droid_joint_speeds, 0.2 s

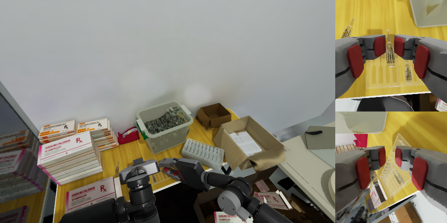R joints -87 104 -131 71 10 -29 -114, 516 21 37, 49 66 -57, -33 -47 -82, 29. L joints -100 -121 158 -59 37 88 -91, 506 132 64, 57 15 -81, 30 -95 4, 16. Torso joints 88. Base. Camera 79 -2 814, 75 0 -66, 1 -100 1

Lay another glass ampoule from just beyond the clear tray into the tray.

[0.00, 0.00, 0.00, 0.00, 0.00, 0.00, 0.00, 0.71, 0.27, -0.08, -0.03, -0.13, 0.32, 0.00, 0.16, 0.85, 0.000, 0.000, 0.000, 0.00]
